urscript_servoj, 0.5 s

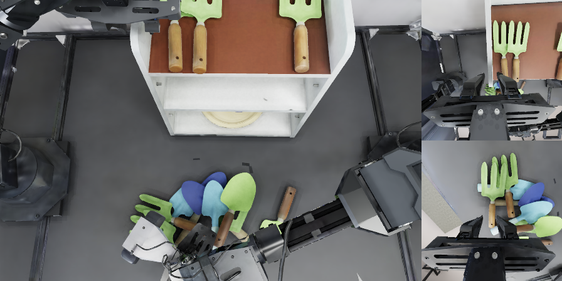R joints 22 43 -33 -8 73 55, -188 72 76, 8 17 -98, 85 -52 -2, 37. L joints 12 8 -39 22 116 -65, 150 119 395, 34 2 -94, -3 -100 -3, 34. Camera -160 3 791, 31 2 -95, -1 -100 -2
servoj([0.3921, 0.7512, -0.5834, -0.1458, 1.2812, 0.9682]) # right
rq_move(104) # right
servoj([0.2155, 0.1425, -0.6853, 0.3786, 2.0161, -1.1262]) # left
rq_move(116) # left

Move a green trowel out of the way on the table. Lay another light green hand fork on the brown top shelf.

servoj([0.3897, 0.8014, -0.5435, -0.1577, 1.2197, 0.9864]) # right
rq_move(101) # right
servoj([0.2189, 0.1425, -0.6775, 0.3778, 2.0081, -1.1223]) # left
rq_move(156) # left
